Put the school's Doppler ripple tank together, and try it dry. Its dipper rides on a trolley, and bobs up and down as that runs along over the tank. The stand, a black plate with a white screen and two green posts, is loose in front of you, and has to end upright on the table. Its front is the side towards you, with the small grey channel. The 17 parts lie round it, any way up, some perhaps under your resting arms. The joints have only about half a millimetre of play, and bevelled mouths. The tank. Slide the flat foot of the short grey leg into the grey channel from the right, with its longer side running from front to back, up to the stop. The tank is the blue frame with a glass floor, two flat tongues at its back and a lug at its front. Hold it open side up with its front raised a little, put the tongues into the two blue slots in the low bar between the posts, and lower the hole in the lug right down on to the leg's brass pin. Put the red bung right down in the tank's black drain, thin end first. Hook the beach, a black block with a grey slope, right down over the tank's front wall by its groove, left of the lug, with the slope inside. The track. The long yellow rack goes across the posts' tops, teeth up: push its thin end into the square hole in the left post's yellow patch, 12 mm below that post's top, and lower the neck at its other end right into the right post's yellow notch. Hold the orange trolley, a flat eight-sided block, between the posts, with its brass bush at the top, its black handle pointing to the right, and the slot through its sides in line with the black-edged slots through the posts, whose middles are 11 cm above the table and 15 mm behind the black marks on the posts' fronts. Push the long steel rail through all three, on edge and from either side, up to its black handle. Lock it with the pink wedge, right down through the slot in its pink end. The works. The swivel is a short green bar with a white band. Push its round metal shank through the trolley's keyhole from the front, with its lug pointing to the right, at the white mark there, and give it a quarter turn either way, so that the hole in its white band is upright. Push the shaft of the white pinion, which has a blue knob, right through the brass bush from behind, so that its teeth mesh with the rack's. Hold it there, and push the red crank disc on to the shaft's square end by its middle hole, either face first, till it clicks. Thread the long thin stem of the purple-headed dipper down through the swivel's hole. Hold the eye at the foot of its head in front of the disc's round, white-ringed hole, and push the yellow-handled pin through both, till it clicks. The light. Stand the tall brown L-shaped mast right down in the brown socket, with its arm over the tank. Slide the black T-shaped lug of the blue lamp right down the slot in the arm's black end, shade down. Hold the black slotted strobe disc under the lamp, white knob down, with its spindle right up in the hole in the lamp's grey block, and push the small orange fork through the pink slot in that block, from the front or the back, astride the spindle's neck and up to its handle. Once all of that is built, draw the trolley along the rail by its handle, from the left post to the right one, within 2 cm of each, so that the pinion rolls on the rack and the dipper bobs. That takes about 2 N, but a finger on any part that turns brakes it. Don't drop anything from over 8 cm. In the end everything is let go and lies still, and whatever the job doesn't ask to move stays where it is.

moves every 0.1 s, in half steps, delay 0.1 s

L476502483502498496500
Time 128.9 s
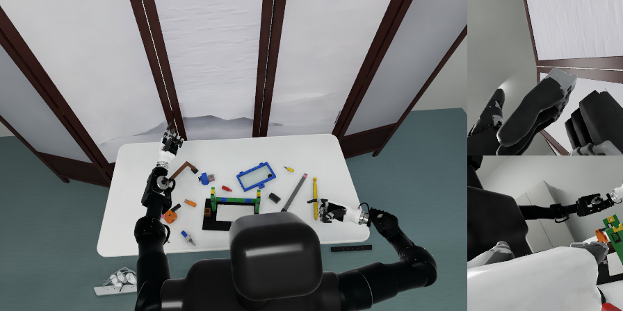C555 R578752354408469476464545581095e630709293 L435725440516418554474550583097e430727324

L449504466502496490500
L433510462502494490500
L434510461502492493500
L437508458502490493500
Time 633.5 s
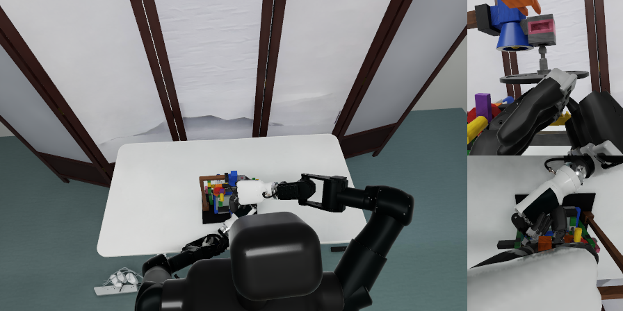C555 R509735361490596525401492491015e601665322 L506752382479465591596511526015e434752301

L503488500e493490513
L503488500e493490516
L500484500
L500492500
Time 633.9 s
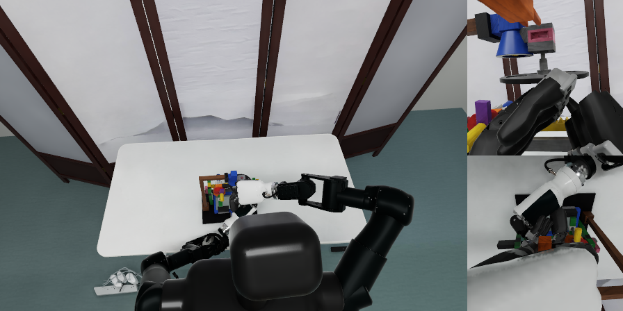C555 R509735361490596525401492491015e601665322 L506750382479465591596511526015e433751302

hold
hold
hold
L502496499
L502492499
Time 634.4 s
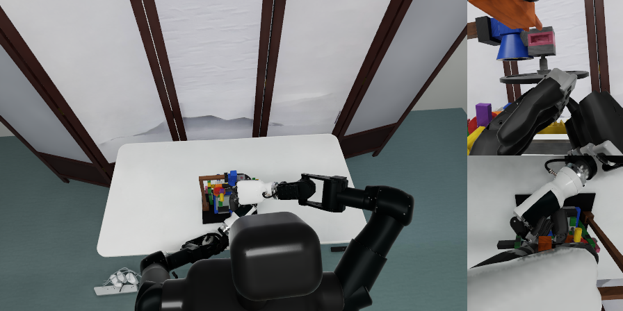C555 R509735361490596525401492491015e601665322 L506749382479465591596511526015e432751303

L502488499
L502490499
L502490499
L502490499
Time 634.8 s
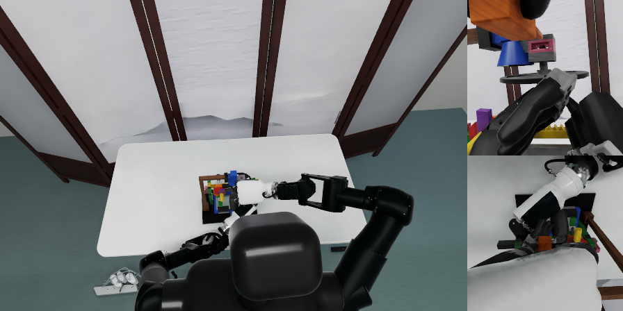C555 R509735361490596525401492491015e601665322 L506748382479465591596510526015e432750303

L502490499
L502490499
L502494499
hold
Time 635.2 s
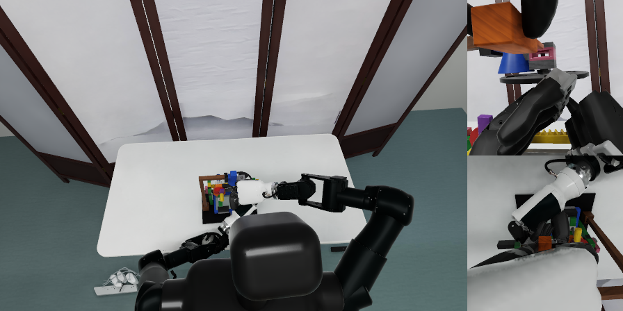C555 R509735361490596525401492491015e601665322 L506746382479465591596510526015e431750303

hold
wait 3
R499500506
R499500514502498499490
R498502510
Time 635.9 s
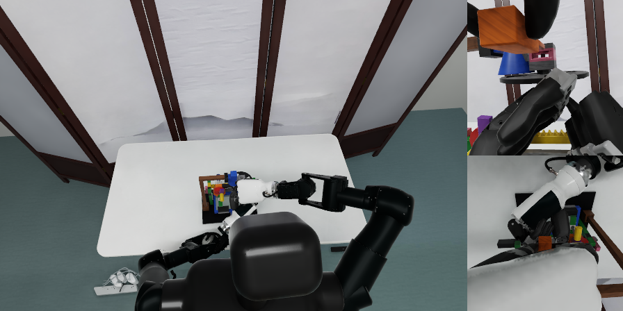C555 R510734362490596526401492491015e601665322 L506746382479465591596510526015e431750303

R497504505 L500498500
R498506507
R498504507
R498504507502498499490
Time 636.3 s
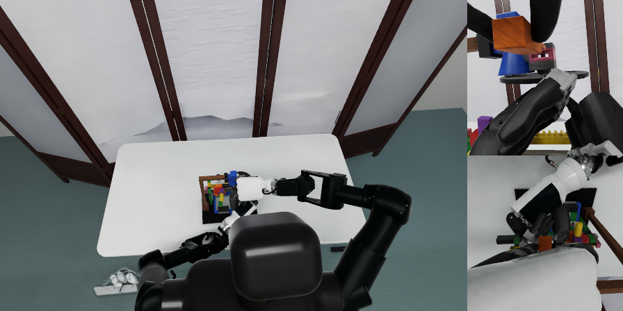C555 R509734364490596526401492490015e600666322 L506745382479465591596510526015e431750303

R498504510 L500498500
R498506507
R498506501
R499504498
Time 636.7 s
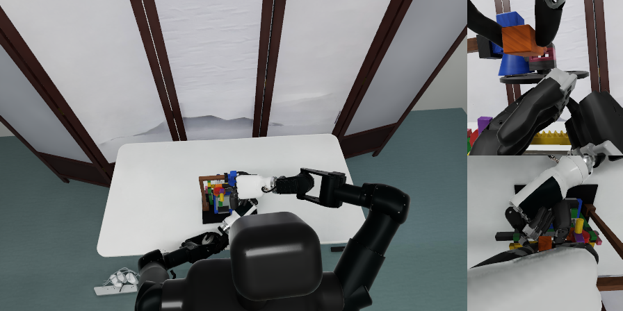C555 R509734366490596527401493490015e600666323 L506745382479465591596510526015e431750303

R499504498
R499504498
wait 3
R500500500500498497490
R500500503
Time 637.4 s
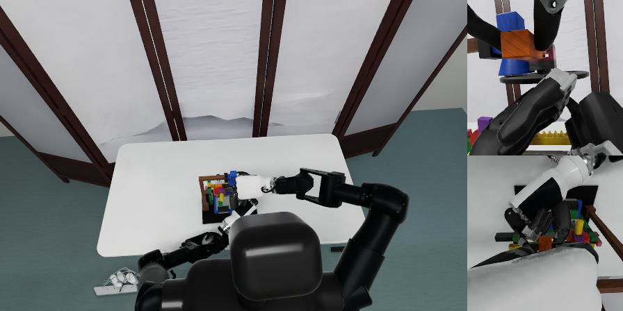C555 R509735366490596527401493489015e599666323 L506745382479465591596510526015e431750303

R499500506
R499500506
R499500506
R499500506
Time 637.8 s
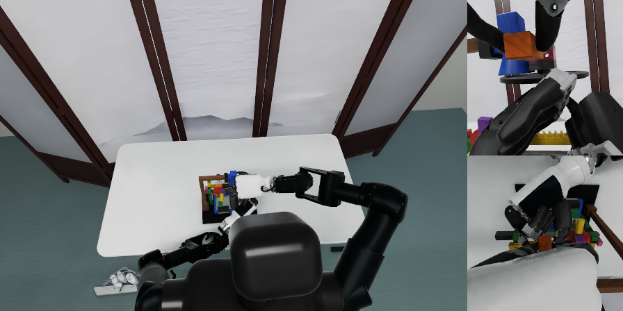C555 R509735367491596527401494489015e599666324 L506745382479465591596511526015e431750303

R499500508
R500500510
R499498506
hold
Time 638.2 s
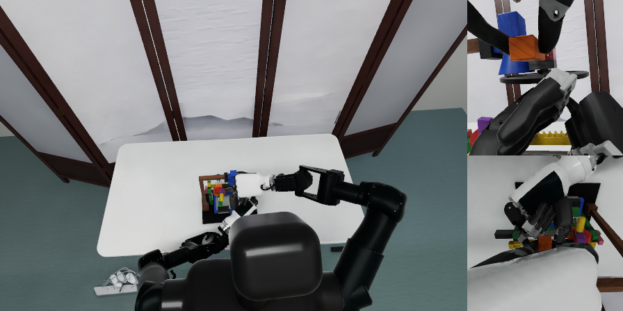C555 R509735368491596527401494489015e598666324 L506745382479465591596511526015e431749304

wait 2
R499500506
R499500508
R499500508
R499500508
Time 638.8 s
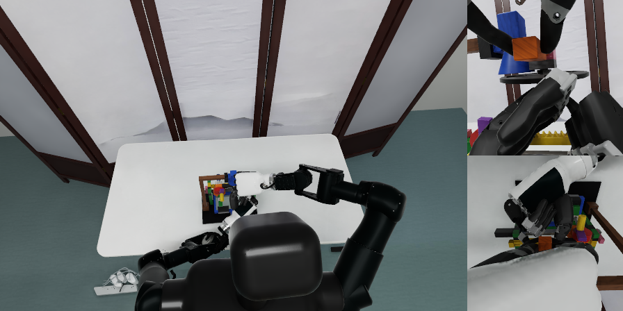C555 R509735369491596527401494489015e598667325 L506745382479465591596511526015e431749304

R499500511499498498490
R499500511
R498500507
hold
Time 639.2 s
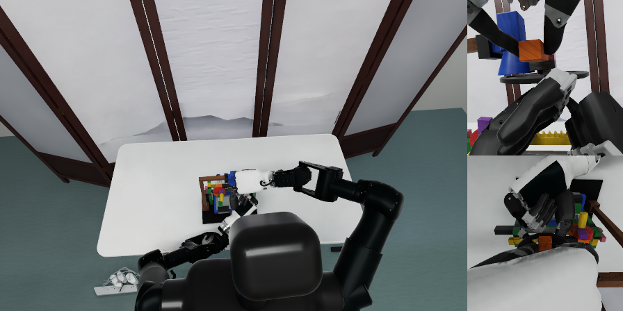C555 R509735371492596526401495488015e597667325 L506745382479465591596511526015e431749304

hold
hold
R498500504
R499500508
R499500508
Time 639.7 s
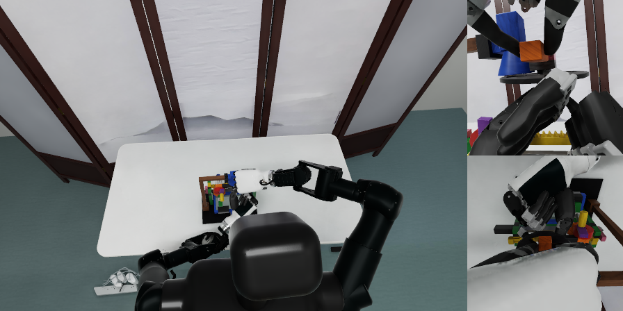C555 R509735372492596526401495488015e596667326 L506745382479465591596511526015e431749304

R498500507
R498500507
R498498510
R499498508
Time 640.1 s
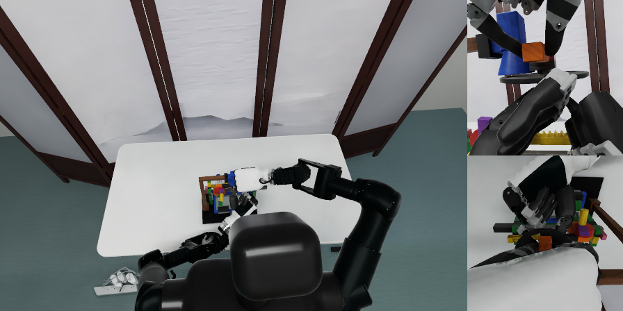C555 R508735373492596526401495488015e595667326 L506745382479465591596511526015e431749304

R499498506
R501498504
R501498504
R499498506
R499498506
R501498504
R501498504
R501498504
R501498504
R501498504
R501498504
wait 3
R500498503500500500517
R500498503500500500517
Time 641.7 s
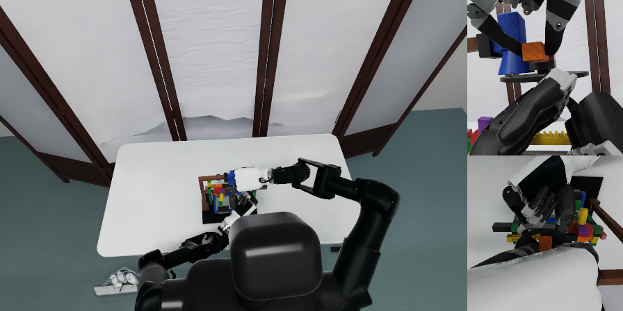C555 R508735373492596526401495487015e595668327 L506745382479465591596511526015e430749304

R501498502500500500509
R499504493 L497502503
R499504493 L497502503
R501502494 L497502503
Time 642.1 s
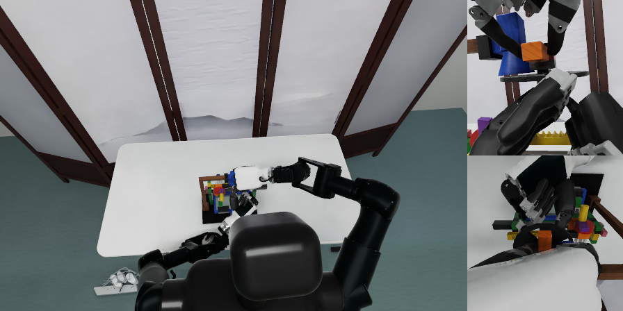C555 R508734374492596527401495488021e595668327 L507745381480464591596511526015e430749304

R499502496
hold
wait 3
R501480494
R504458489
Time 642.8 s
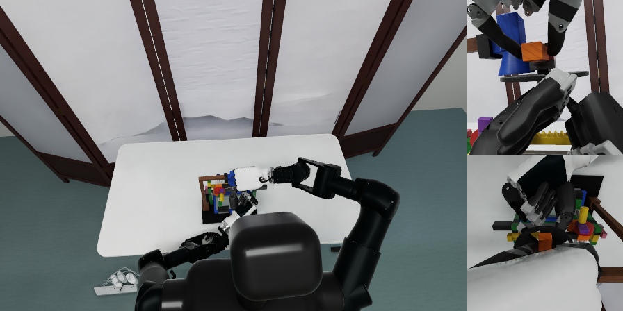C555 R508734373492596526401495487021e595667326 L506745382479465591596511526015e430750303

R504444489
R505444491
R503466495
R501486502
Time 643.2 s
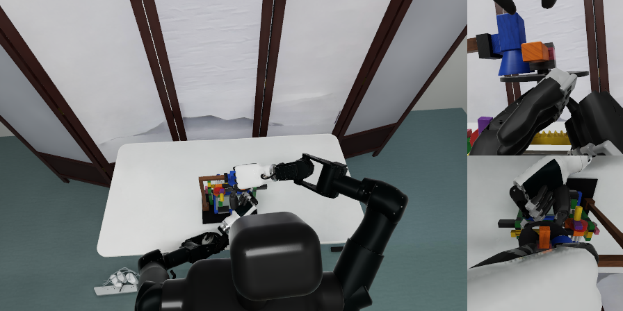C555 R509725371492596526401495487021e597664323 L506745382479465591596511526015e430750303

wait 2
L500502500
L500506500
L500504500
hold
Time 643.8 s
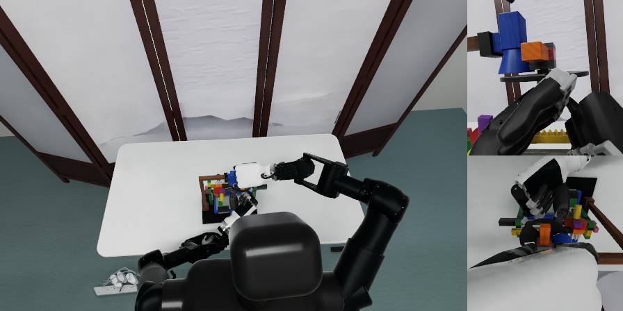C555 R509725371492596526401495487021e597663323 L506746382479465591596511526015e431750303

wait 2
L500500500499500498520
L500500500499500498520
L502500499500500500511
L502500499502500499505
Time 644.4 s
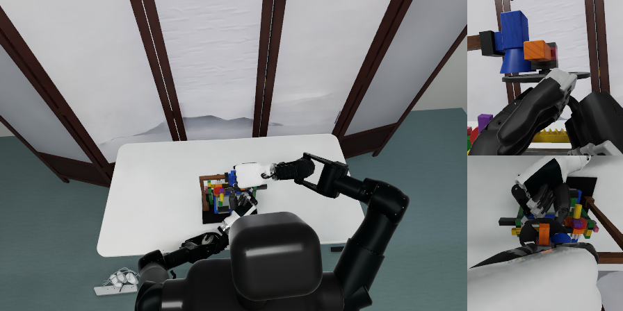C555 R509724371492596526401495487021e597663323 L506746382479465591596510526023e431750303

hold
hold
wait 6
R507500484 L504508479
R513500466498502501500 L510518458
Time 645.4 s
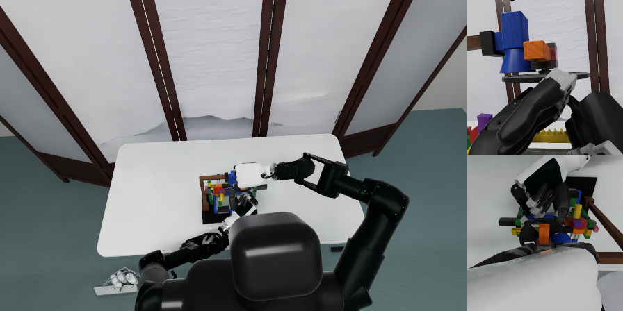C555 R509724371492596526401495487021e598663322 L506746381478464591596510526024e431750303

R528500462479516512500 L511520447498498501500
R540500467459530523500 L503514446497496503500
R549502478455536527500 L476502452497492505500
R549504481456538525500 L451492462495488507500
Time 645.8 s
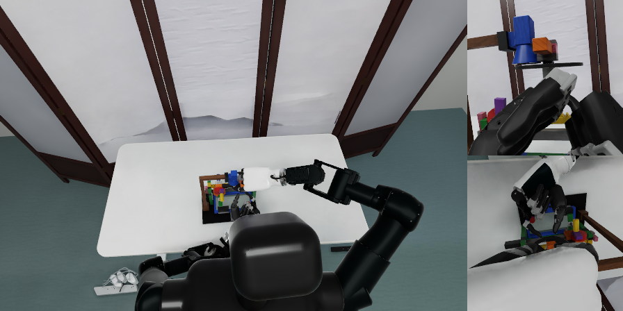C555 R514724363483598509402483503021e606665317 L507749371476465591595511529024e429752298

R550506482455540524500 L422488471493484511500
R549506481455540524500 L405488472494482512500e428484440
R549506484458540524500 L394494475494480512500e430482430
R547506482458540524500 L392508475490480513500
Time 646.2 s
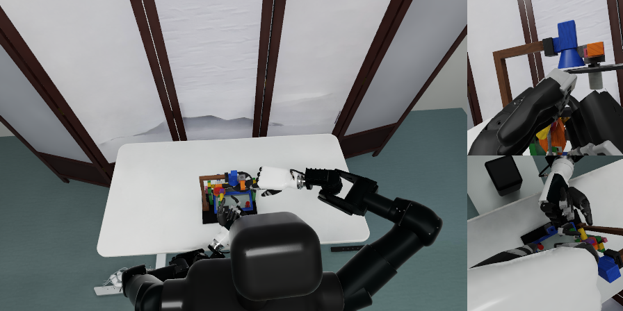C555 R523723359464592484412472538021e616669309 L491745365468466588590518540024e417749290

R547506482458542524500 L390510479491480515500
R546504483458542524500 L387508481493480513500
R546506483458542524500 L387510481493480513500
R544510482458542524500 L387514481493480513500e452454438
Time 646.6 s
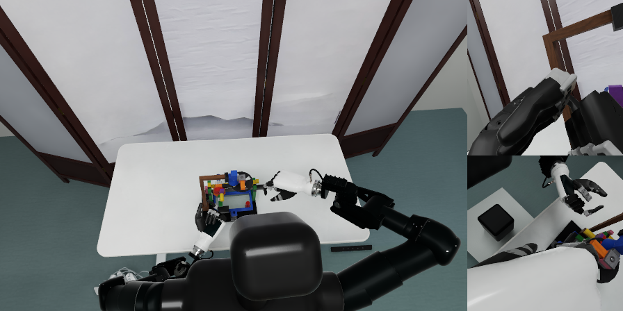C555 R532723355441576472434474570022e624673299 L468746361458467585581528551024e405742280

R541518484456542523500 L388518483493480513500e462456438
R538524490458542521500 L391526480490480513500
R526534494455540521500 L393528486491480515500
R517542499454536522500 L397530488493482513500
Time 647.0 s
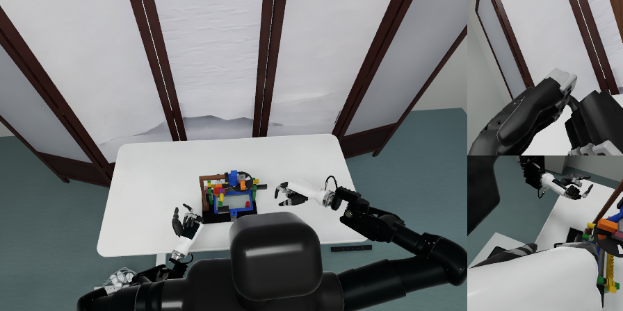C555 R539726353421554473462492592022e628676290 L445750358448467579570537561024e397733270

R504550505452534524500 L413530491494484512500e491480461
R496554508451532525500 L430526493494486512500e498492460
R487556506451530525500 L453530490492490506500
R483556511451530525500 L467520494495494504500
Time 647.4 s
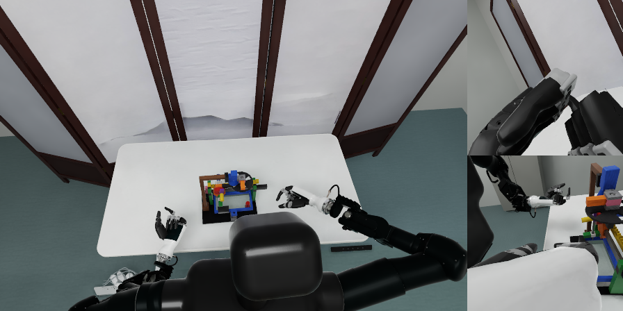C555 R540735356406529481487520597022e628678293 L429755357442466574559544567024e395729264

R476554512451528525500 L483508498
R472554513452528526500e486534553 L494502499e508508478
R462548513453528528500e485542554 Le510510474
R460554512449530529500 L501508494
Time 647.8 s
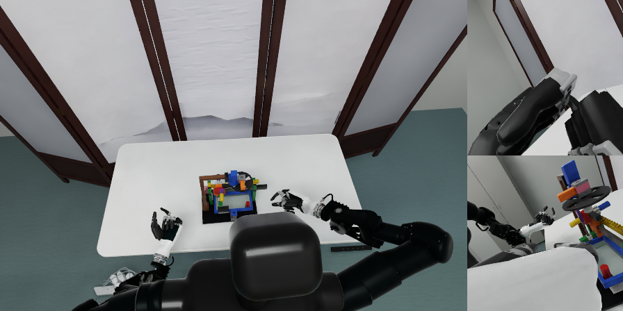C555 R535743361400504499501551586022e625682303 L425756357441465573557545568025e395729262

R450542515453528531500 L503504497
R446536516453526531500
R443534516453524531500 Le509508482
R443532516453526531500 Le511510478
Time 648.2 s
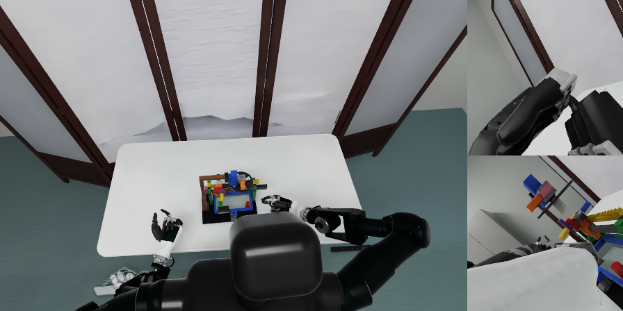C555 R526749366404484524503578562022e620690314 L425756357441466573557546568025e396730260

R443534516452526529500 L502506496
R441534517450524528500
R440532518450526528500
R439530517450526528500
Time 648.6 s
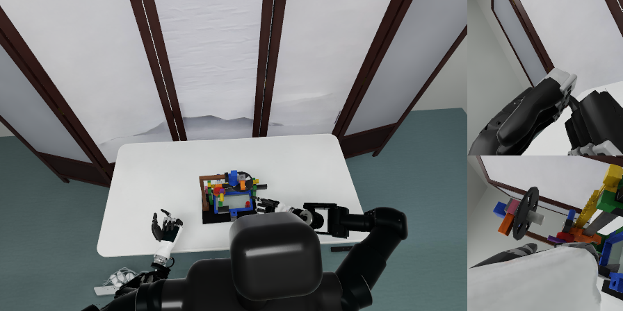C555 R516754372417477551493595532022e613700322 L425757356441466573557546568025e397731258

R440530518452526529500 Le509508482
R442528521453526528500 Le510508481
R450522518465518521500 L499504498
R457512517479512512500
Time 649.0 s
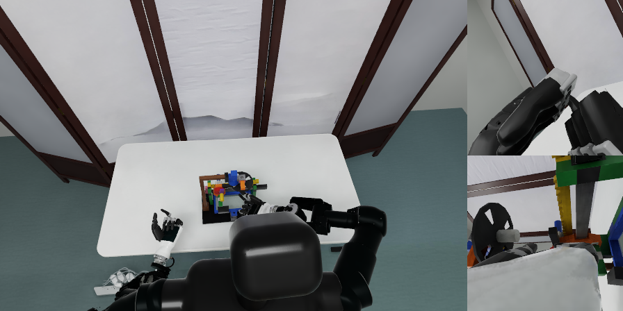C555 R505758379435482574476597502022e605709327 L426757356441466573558546568025e398731256

R469506515489506506500
R475502513
R482500510
R487498506
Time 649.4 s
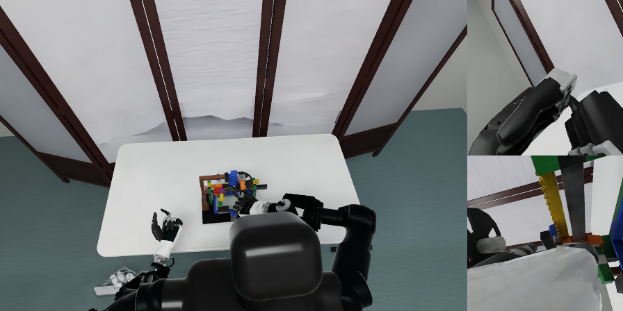C555 R500759383439485578472596497022e600712329 L425756357441466573558546568025e398732256

R492500499 Le507504489
R495500497 Le507504489
R495502497 L500504497
R495502497
